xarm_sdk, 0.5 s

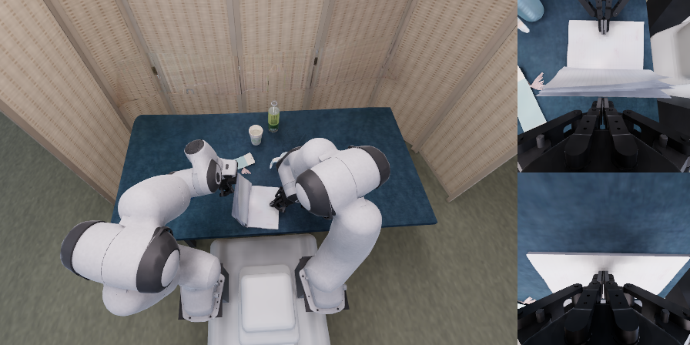R 312 -72 28, 6 57 -82, -100 10 0, 1. L 331 116 163, -2 -25 -97, -100 10 0, 1. Camera -169 -1 1174, 50 -1 -87, -5 -100 -2
right.set_servo_cartesian([311.7, -71.7, 28.3, -179.7, 35.2, -95.6])
right.set_gripper_position(12)
left.set_servo_cartesian([331.0, 115.6, 162.8, -179.7, -14.4, -95.7])
left.set_gripper_position(15)

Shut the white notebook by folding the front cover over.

right.set_servo_cartesian([312.2, -53.2, 80.0, -179.9, 35.0, -95.6])
right.set_gripper_position(1)
left.set_servo_cartesian([324.6, 73.0, 164.5, -180.1, -20.2, -95.9])
left.set_gripper_position(1)
